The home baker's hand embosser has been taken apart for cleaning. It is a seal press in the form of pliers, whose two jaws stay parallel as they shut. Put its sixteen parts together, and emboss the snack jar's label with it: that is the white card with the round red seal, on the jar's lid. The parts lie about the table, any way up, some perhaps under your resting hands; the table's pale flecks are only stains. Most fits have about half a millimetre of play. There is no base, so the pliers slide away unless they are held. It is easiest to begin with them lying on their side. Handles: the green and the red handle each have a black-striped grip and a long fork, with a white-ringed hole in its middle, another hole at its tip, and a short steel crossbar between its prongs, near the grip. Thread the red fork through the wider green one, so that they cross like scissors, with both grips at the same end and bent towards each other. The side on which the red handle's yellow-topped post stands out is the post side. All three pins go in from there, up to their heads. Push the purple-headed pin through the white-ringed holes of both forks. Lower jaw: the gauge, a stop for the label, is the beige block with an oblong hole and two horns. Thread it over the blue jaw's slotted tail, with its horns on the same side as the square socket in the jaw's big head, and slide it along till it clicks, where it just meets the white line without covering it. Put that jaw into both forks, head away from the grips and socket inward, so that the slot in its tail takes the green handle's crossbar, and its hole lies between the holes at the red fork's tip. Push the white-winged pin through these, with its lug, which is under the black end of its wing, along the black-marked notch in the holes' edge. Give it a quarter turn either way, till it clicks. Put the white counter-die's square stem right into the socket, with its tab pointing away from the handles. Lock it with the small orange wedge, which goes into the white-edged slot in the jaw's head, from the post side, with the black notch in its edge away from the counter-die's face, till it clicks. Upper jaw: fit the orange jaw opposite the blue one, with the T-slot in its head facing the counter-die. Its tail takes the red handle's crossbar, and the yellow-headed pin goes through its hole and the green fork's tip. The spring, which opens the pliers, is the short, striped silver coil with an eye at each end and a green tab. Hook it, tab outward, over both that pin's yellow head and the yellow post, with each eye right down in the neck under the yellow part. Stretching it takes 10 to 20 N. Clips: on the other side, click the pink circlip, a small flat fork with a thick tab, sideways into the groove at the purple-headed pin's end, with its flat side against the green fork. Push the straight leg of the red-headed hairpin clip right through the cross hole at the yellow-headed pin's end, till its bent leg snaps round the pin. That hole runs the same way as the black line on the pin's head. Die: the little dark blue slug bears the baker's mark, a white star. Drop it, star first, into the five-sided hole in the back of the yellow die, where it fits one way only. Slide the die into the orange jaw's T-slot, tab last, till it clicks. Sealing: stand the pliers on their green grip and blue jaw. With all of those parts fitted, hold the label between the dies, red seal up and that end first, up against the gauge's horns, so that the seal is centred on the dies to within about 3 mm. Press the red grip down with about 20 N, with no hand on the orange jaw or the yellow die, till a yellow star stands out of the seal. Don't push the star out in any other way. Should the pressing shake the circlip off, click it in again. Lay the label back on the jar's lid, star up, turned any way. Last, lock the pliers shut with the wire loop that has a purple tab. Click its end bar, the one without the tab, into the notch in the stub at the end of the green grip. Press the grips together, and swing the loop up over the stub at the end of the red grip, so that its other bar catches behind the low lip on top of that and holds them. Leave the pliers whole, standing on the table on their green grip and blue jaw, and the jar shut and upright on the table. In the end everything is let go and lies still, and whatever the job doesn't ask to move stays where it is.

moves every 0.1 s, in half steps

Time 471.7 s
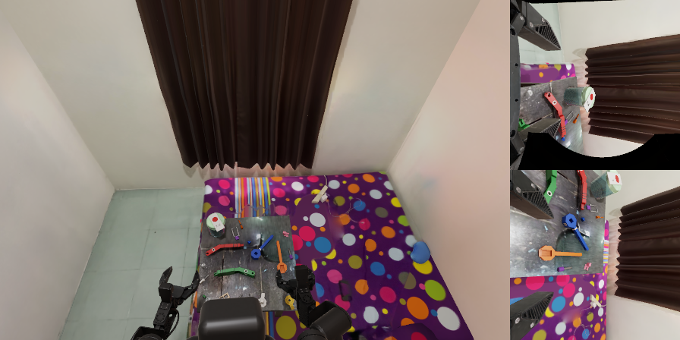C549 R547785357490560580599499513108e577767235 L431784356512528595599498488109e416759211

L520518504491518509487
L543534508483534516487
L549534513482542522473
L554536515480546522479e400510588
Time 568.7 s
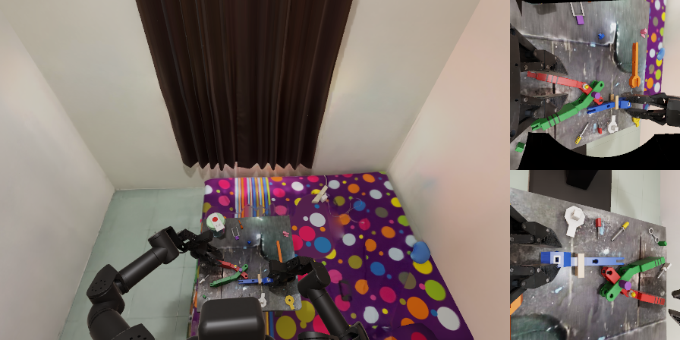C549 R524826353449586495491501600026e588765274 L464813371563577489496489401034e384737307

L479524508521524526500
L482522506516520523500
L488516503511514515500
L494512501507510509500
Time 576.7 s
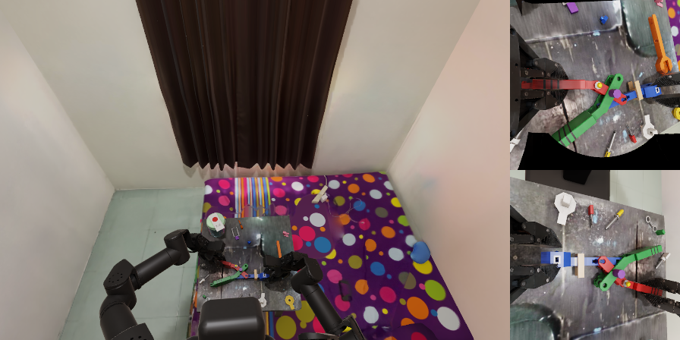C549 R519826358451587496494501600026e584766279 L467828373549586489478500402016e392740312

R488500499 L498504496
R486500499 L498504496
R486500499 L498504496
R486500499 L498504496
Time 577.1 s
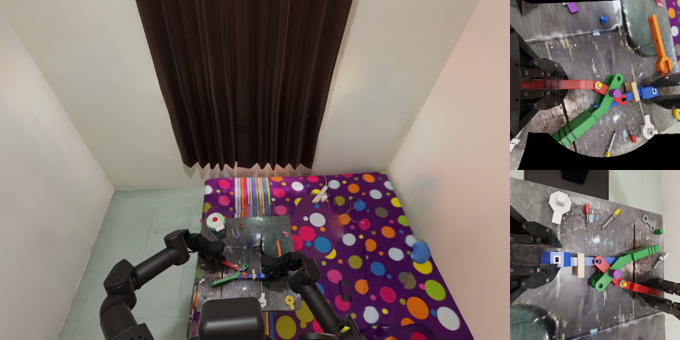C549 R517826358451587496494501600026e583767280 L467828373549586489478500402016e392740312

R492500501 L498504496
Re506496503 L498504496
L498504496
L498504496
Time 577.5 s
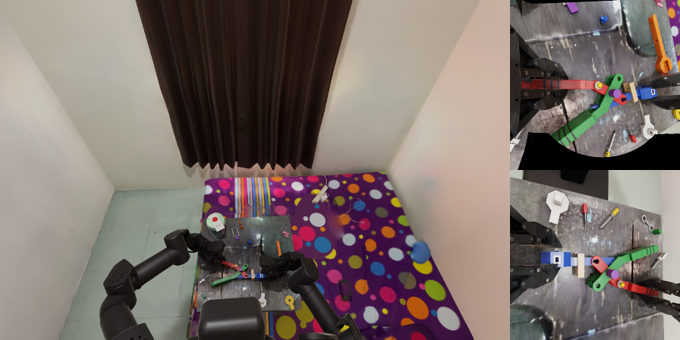C549 R516826358451587496494501600026e583766281 L467828373549586489478500402016e392740312

L498504496
L498504496
L498504496
L498504496
L498504496
L498504496
L498504496
L498504496
L498504496
L498504496
L498504496500500500514
L498504496500500500510
L498504496500500500508
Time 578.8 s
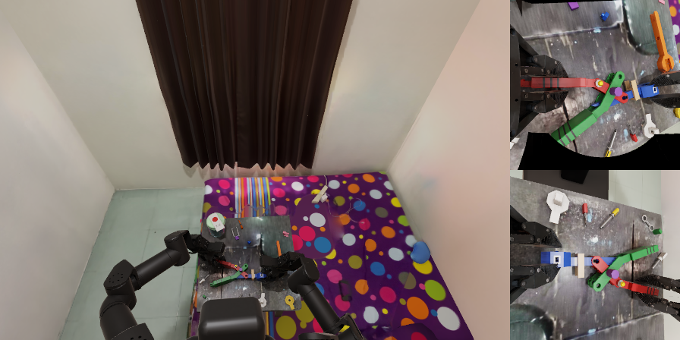C549 R516826358451587496494500600026e583766281 L467829372549586489478500402024e392740312

L498496504
L498496504
L500496504
L500496504
L486472505
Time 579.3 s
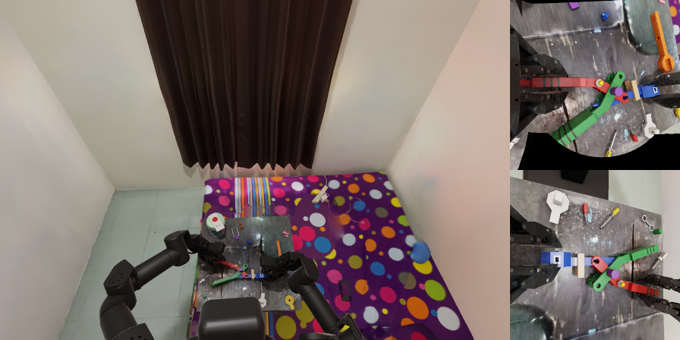C549 R516826358451587496494500600026e583766281 L466829371549587489478499402025e391740311

L473446509
L464426503503488494500
L465420495505480489500
L459428474507468485500
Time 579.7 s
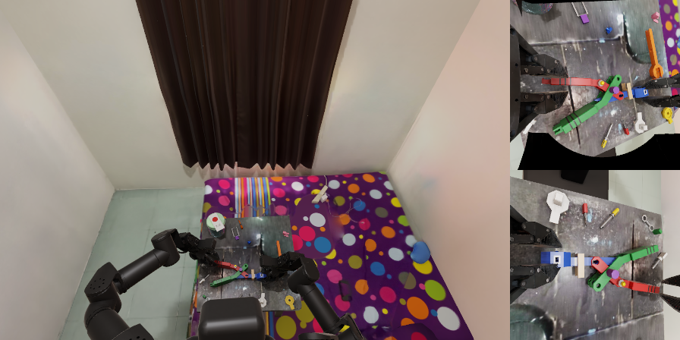C549 R516826358451587496494500600026e583766281 L459816370554584496490502401025e380734304

L460434458508456479500
L453456444508452477500
L452472442508452477500
L452490438506450477500
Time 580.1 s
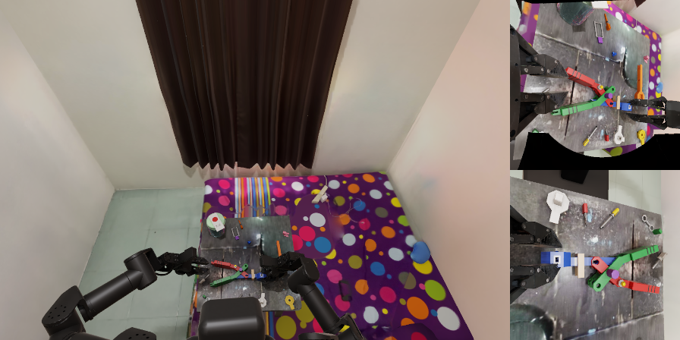C549 R516826358451587496494500600026e583766281 L450808361564573523528507404025e365726282

L450500440506450477500
L450524436506452477500
L450542436504452478500
L458562440500460480500
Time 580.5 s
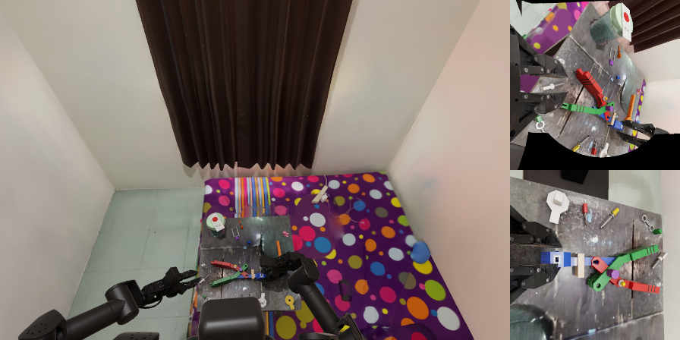C549 R516826358451587496494500600026e583766281 L441810352563561549558505419025e360718268

L465572451501468486500
L477556466499478490500
L488536477499486492500
L494514497502492498500
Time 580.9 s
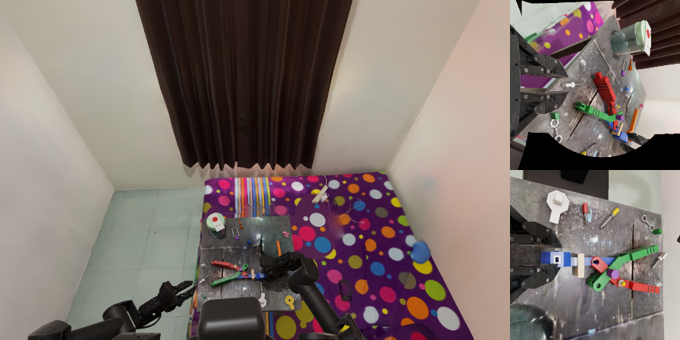C549 R516826358451587496494500600026e583766281 L435822345557556560572500431025e360722265

L500504498
L502494504
L502494504
L500494504
L500494504
L500494504
L500494504
L500496504
L500496504
L500498504
hold
L500496502
L500496502
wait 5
L509514511500496498500
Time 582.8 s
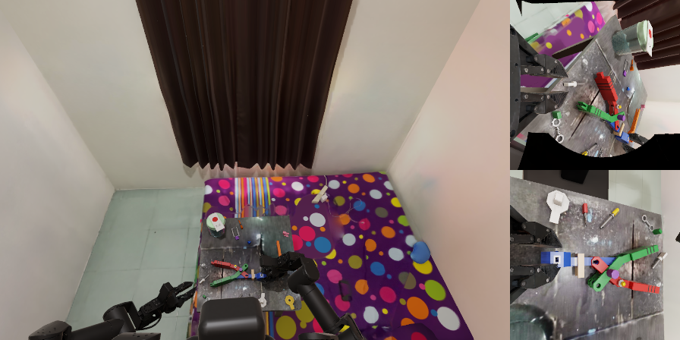C549 R516826358451587497494500600026e583766281 L435822345557556561573500432025e361724266

L518532518500490498500
L524532520500492500500
L522528518
L518520520
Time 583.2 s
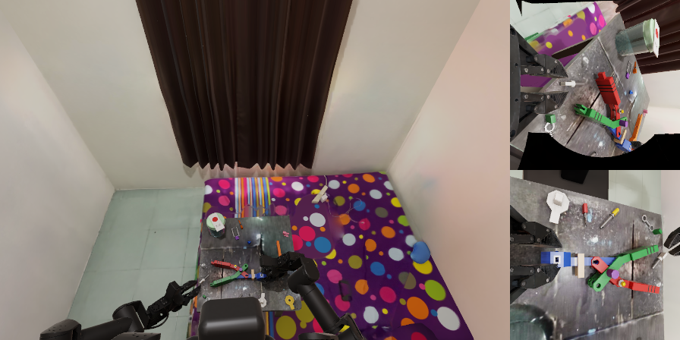C549 R516826358451587497494500600026e583766281 L440828348554556563576500434025e363730268

L514516521
L511510515
L507508509
L503504506500500500475
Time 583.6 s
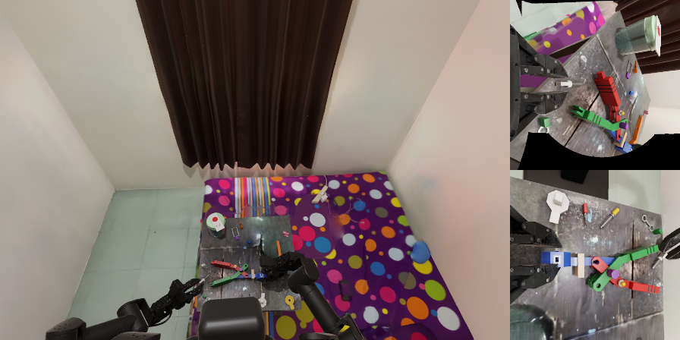C549 R516826358451587497494500600026e583766281 L441830351554555563576500435021e364733269

L500502504500500500475
L500500504500500500485
L502500502500500500495
L502500502500500498495
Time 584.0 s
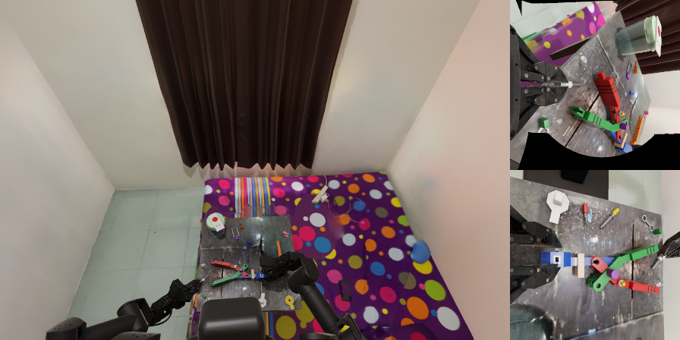C549 R516826358451587496494500600026e583766281 L441830351554555563576500435007e364733269

L502500502500500498495
hold
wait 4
L502470500502502502495
L504438500506504501495
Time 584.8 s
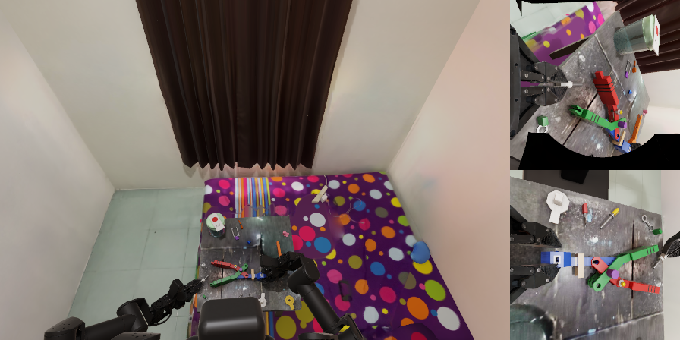C549 R516826358451587496494500600026e583766281 L442827351555555563575501434007e364732269

L513428505518514502495
L520438504526522504495
L522442504531526505495
L525440506535528505495
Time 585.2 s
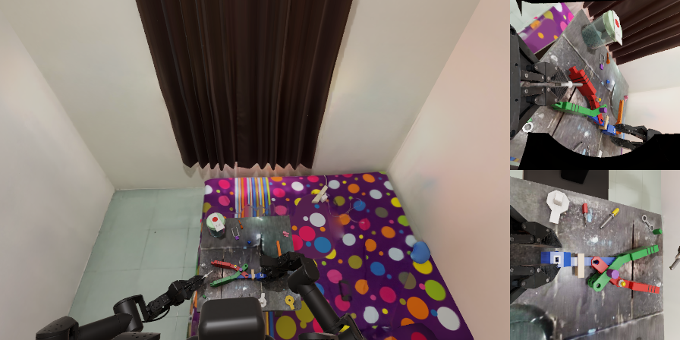C549 R516826358451587496494500600026e583766281 L447813351565543563563517424007e362728268

L525442508539530506495
L525448508541532506495
L527456508541532506495
L527466510541532508495
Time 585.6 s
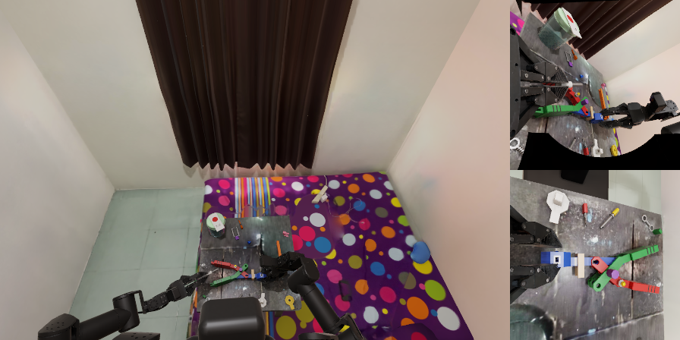C549 R516826358451587497494500600026e583766281 L453803352578529556541543420007e363729271

L529474509543534508495
L529478511543534508495
L527484512545534510495
L527484514547534510495e529542531
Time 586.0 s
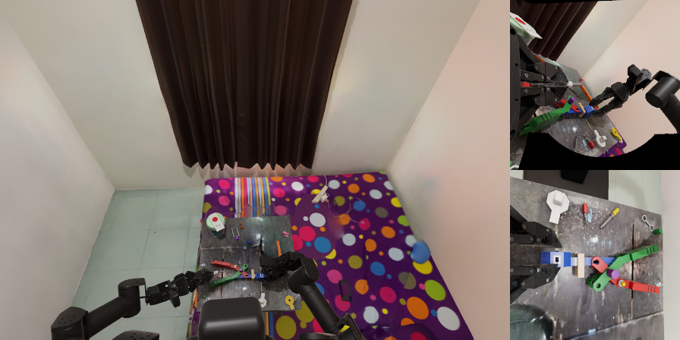C549 R516826358451587497494500600026e583766281 L460798352590518540517571431007e368736277

L527486514545534510495e532542537
L527490514545534510495
L529492513547534512495
L530490517547534512495
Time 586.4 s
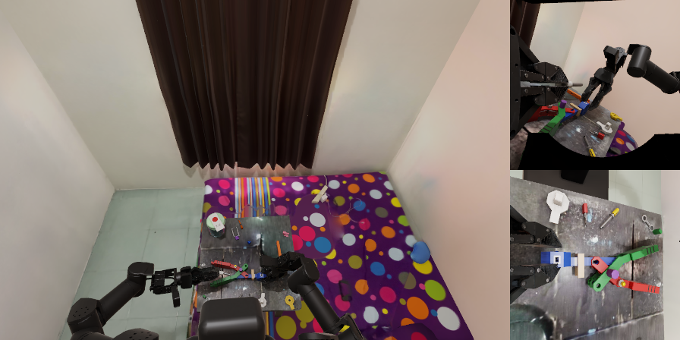C549 R516826358451587497494500600026e583766281 L467798352597516520494590457007e374743286

L530490515545534512495
L530490515545534514495
L531490513547534514495
L531490513547534514495
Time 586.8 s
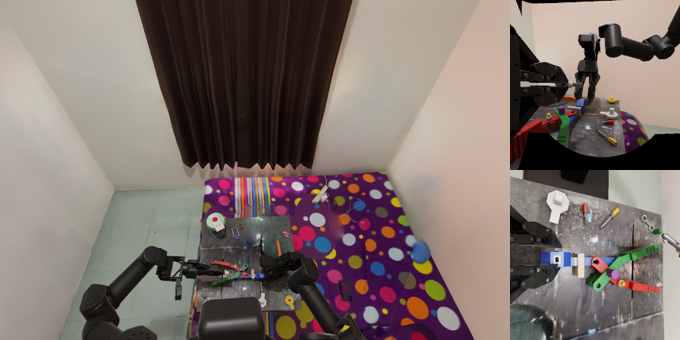C549 R516826358451587497494500600026e583766281 L472798354597523501477597493007e381743297

L531492509545534514495
L533492507546534516495
L535496507546534516495
L535498505546536516495
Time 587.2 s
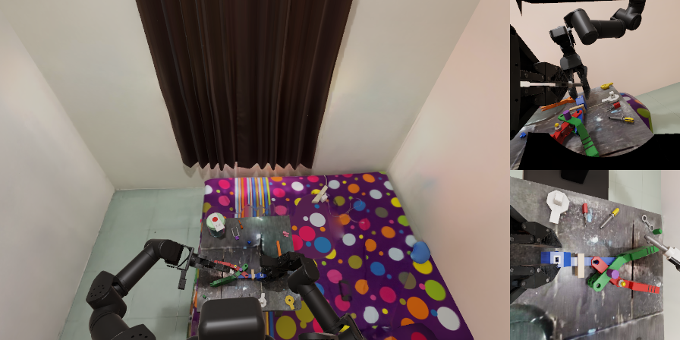C549 R516826358451587497494500600026e583766281 L478799355592537487468589532007e385740305

L534500503546536518495
L532500503546534520495
L532500501546534520495
L532502501546534520495
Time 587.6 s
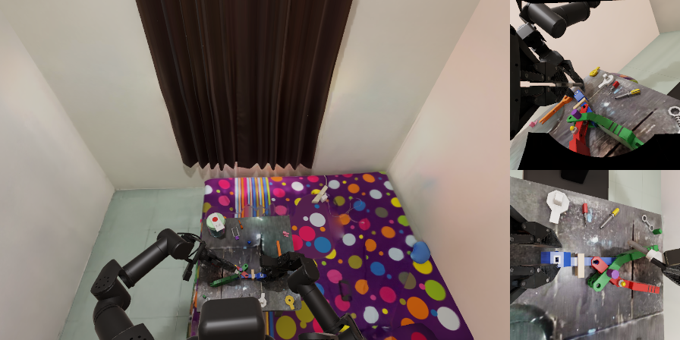C549 R516826358451587497494500600026e583766281 L484800357581556482469567567007e387737310

L522500498527520512495
L510496495506506501495
hold
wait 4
L510506501519512510495
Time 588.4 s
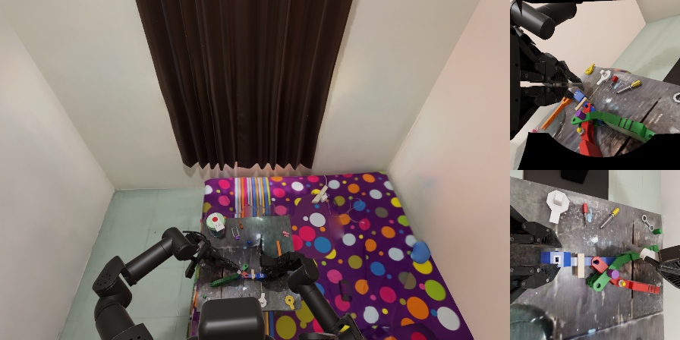C549 R516826358451587497494500600026e583766281 L486799356578560482471561574007e388735312

L520510504536524519495
L532502501538528519495
L528504501538526517495
L526506500536526517495
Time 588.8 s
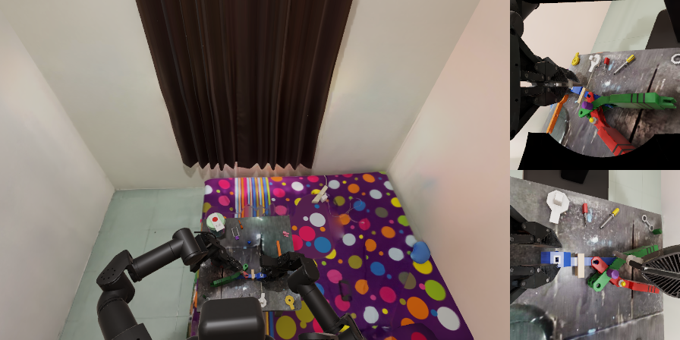C549 R516826358451587497494500600026e583766281 L490802358565575488479532593007e391732316

L526506500536526519495
L524506500532522517495
L520506498527520514495
L516518499523516512495
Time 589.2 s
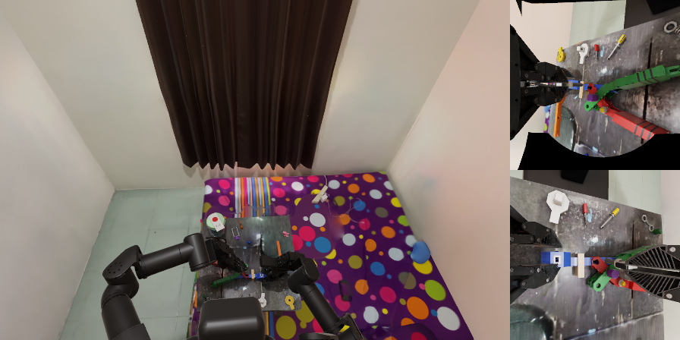C549 R516826358451587497494500600026e583766281 L494805359554584498491508599007e395730320

L514530499519512510495
L512526497513510507495
L508518497509508505495
L506506499
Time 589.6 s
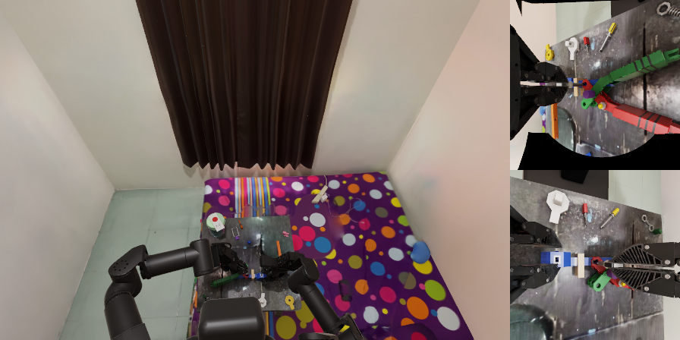C549 R516826358451587497494500600026e583766281 L496809359550587502497500600007e397731321

L504500498
hold
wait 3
L500506500498494502495
L500512498497488506495
